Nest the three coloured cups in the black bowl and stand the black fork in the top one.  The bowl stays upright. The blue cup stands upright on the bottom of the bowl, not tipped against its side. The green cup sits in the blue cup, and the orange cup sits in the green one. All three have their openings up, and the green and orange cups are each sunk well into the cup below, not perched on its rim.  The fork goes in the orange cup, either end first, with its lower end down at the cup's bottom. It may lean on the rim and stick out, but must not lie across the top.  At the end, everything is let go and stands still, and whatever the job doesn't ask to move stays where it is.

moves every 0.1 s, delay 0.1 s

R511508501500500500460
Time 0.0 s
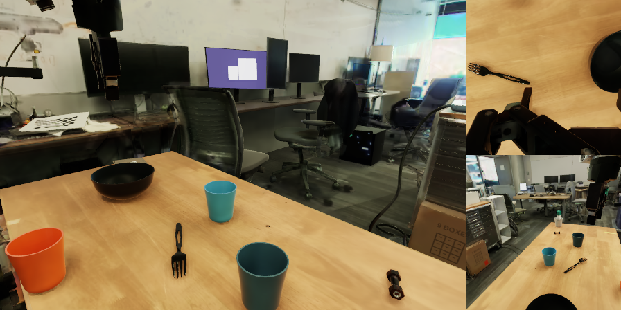C518 R438515381494599511448488584084e366409291

R521516502500500500460
R543531504500500500460
R562543505500499500463
R577552507499499500473
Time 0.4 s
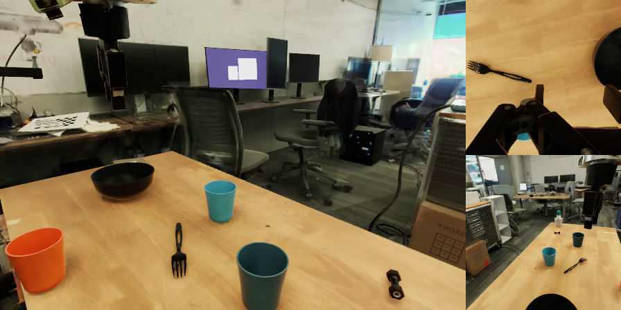C518 R442519381494599511448487585057e370409294

R584558509499499500482
R587560511499498501492
R587561513
R586560514
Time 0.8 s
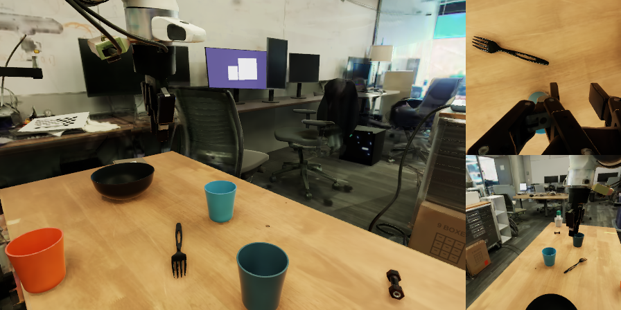C518 R463535382494599511449487585035e387412308

R584559515
R574553515
R565547515
R550536513
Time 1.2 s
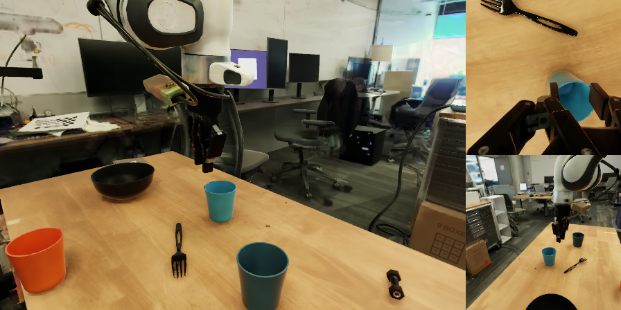C518 R484552384493599509448489585035e406422320

R538526512
R525514510
R516505508
R511499506
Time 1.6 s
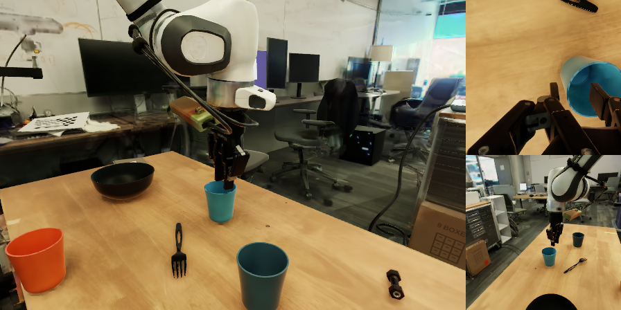C518 R493561386493599509448489585035e415430325

R508497504
R507497503
R506498503
R505499502
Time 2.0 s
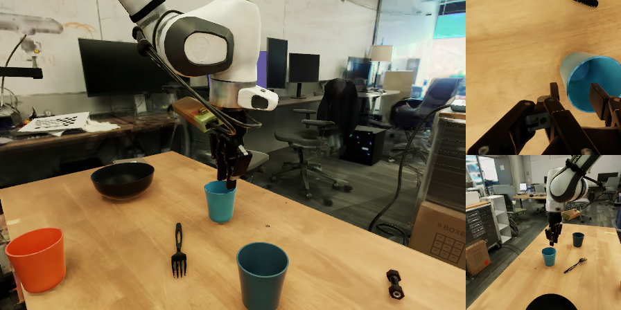C518 R494561387493599510448488584035e416431326

R504500501
R502501500
hold
hold
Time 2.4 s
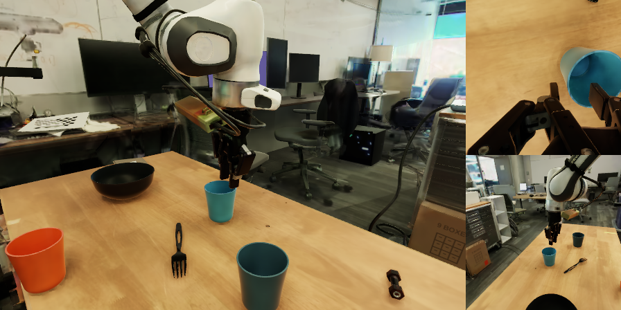C518 R495561387493599511447487584035e416431326

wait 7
R498507501
R498516502
R498522503
R499527504
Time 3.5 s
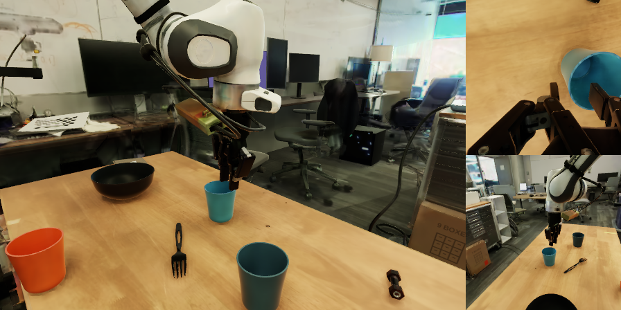C518 R495562387493599511448487584035e417432326

R501524505
R503520506
R504513507
R504507507501500497500
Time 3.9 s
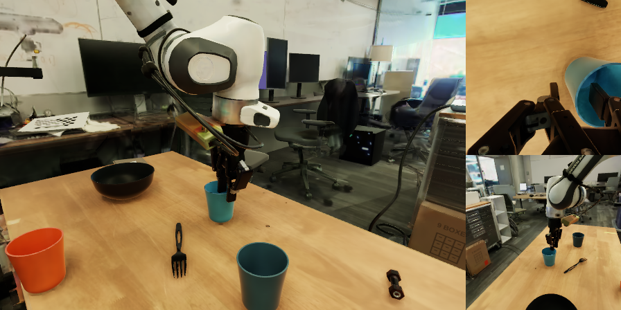C518 R494569386491599509448487584035e419434328

R504503507501500497500
R504501506501500497500
R503501506501500497500
R503502505
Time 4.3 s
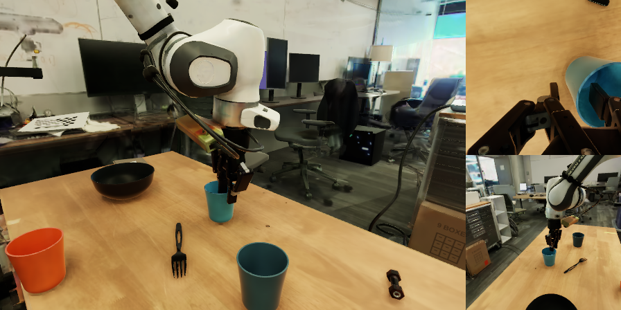C518 R494570387491599510448487584035e419435328

R502502504
R500502502
hold
hold
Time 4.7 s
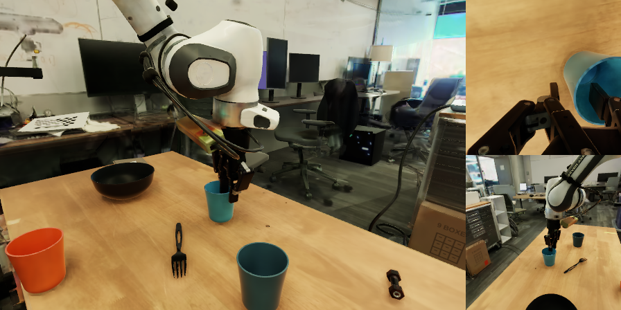C518 R495570388493599511447487584035e419436329

hold
hold
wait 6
R500498499500501500466
R500498499500501500466
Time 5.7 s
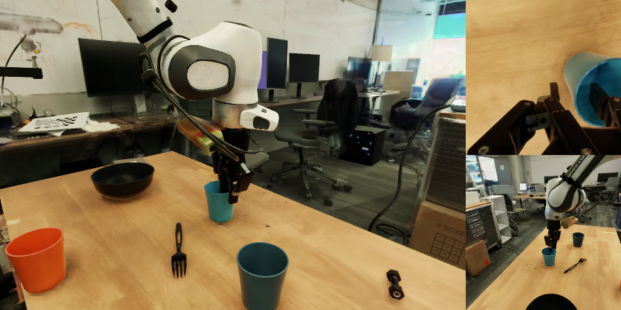C518 R495570388493599511447488584033e419436329

R500498499500501500469
R500499499500500500479
R500499499500500500488
hold
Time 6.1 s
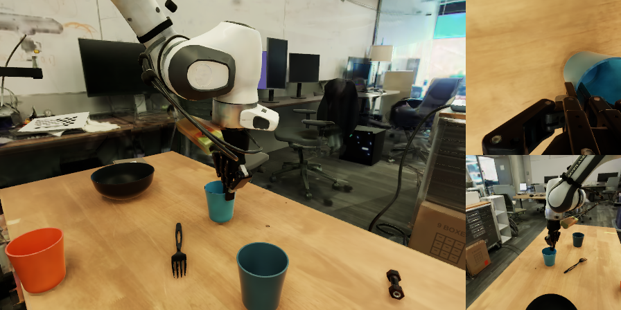C518 R495570388494599511448488584004e419435329

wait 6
R498491501
R496483502
R479468510
R461456518
R437454528
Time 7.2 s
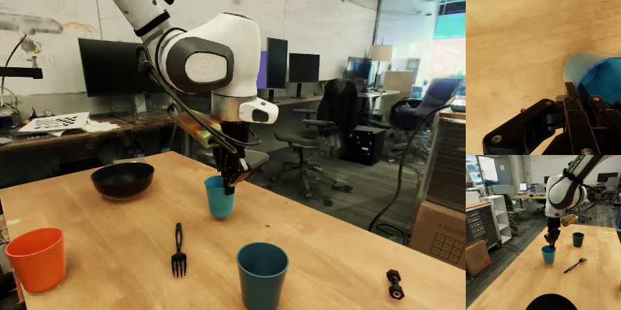C518 R494566390495599512448487584003e417433327

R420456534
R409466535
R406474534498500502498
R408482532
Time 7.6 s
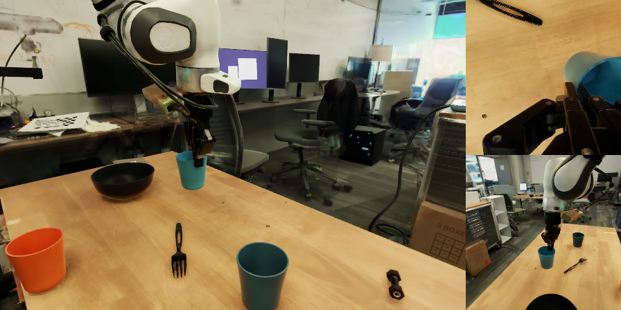C518 R473554402494599512448487584002e405424326

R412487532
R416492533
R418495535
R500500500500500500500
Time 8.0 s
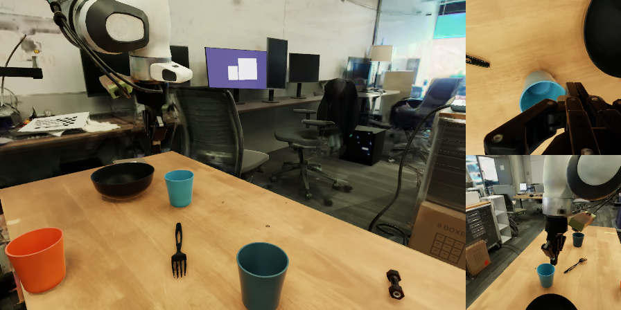C518 R445550412493599511448487584000e395419325

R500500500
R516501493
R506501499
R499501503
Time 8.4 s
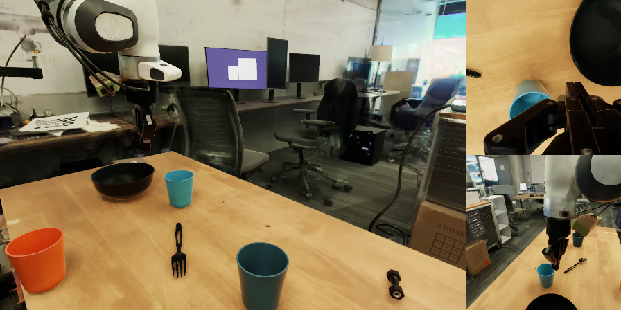C518 R442549413493599511449487585000e393418324

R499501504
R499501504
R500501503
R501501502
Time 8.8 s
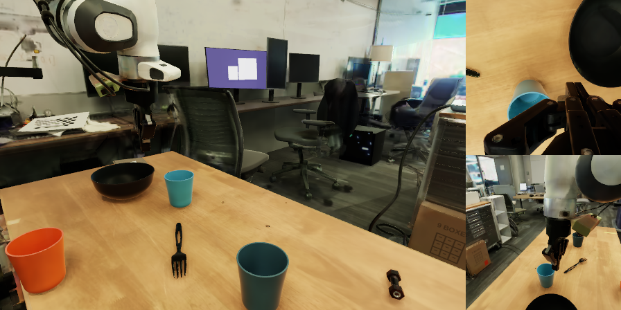C518 R442549413493599511448487585000e392418324

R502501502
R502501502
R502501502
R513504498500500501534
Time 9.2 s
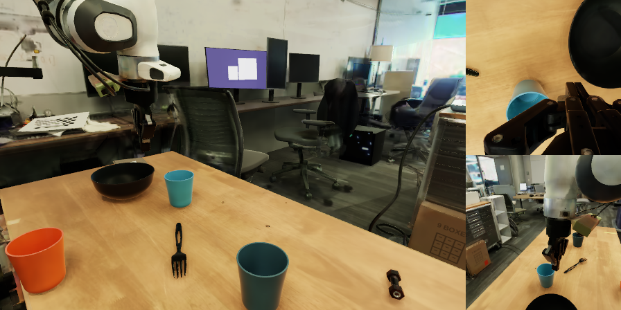C518 R442549413493599511447487584000e393418324

R524508494500500501534
R543515487499501501531
R558521482499501501522
R560525481499501501513
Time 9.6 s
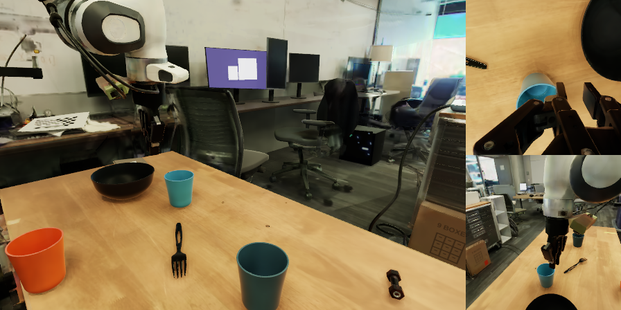C518 R449551411494599511447488584026e395419325

R557527483
R540524490
R527521497
R513513502
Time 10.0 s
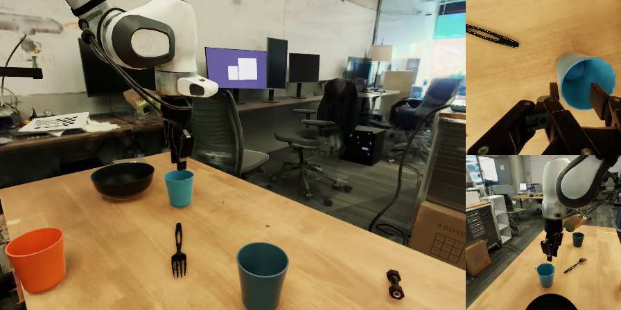C518 R465558405494599510448489584035e403424328

R506507505
R503502504
R502500503
R501499502
